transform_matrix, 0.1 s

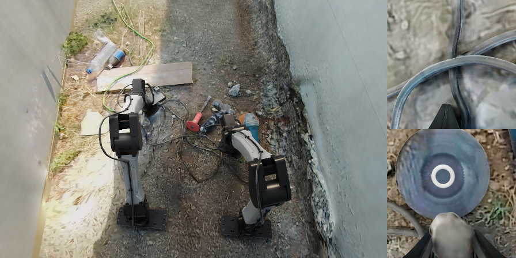R 306 -141 55, 15 -9 -98, -38 -92 3, 33. L 531 255 18, 41 -17 -90, -66 -73 -17, 0. Camera -105 0 1001, 48 3 -88, 8 -100 1
right matrix: 0.911 -0.385 0.149 0.306 -0.374 -0.922 -0.095 -0.141 0.174 0.030 -0.984 0.055; gripper: 0.033
left matrix: 0.627 -0.661 0.412 0.531 -0.662 -0.731 -0.166 0.255 0.411 -0.169 -0.896 0.018; gripper: 0.000

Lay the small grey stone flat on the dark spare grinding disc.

right matrix: 0.914 -0.374 0.156 0.310 -0.364 -0.927 -0.091 -0.143 0.178 0.026 -0.984 0.056; gripper: 0.011
left matrix: 0.621 -0.674 0.401 0.526 -0.668 -0.722 -0.179 0.249 0.410 -0.157 -0.898 0.021
